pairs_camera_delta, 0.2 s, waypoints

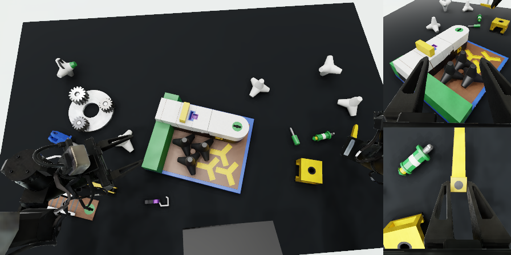R 428 56 620, 19 -11 98, 91 38 -14, 16. L -129 50 507, 89 -39 22, 43 87 -25, 53. Camera 677, 0 -30 -95

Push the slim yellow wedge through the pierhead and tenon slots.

R: position x=-44 y=-30 z=-26 rotation rx=-1.4 ry=-1.1 rz=+1.3 grip=-16 | L: position x=+0 y=+0 z=+0 rotation rx=-0.2 ry=+0.0 rz=+0.0 grip=+1
